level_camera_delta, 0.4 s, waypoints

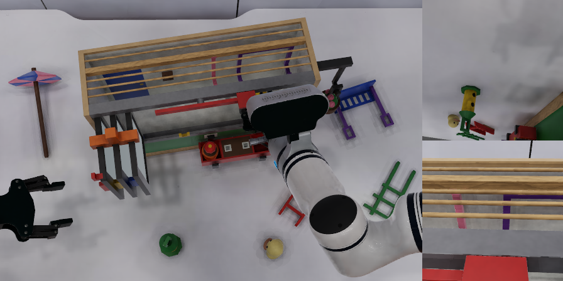R 79 727 295, -19 64 74, 97 0 25, 28. L -238 726 122, 84 50 22, -31 10 95, 54. Camera 868, 0 96 30, 100 0 0

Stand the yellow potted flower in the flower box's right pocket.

R502490488500499500489 L500500500500500500501
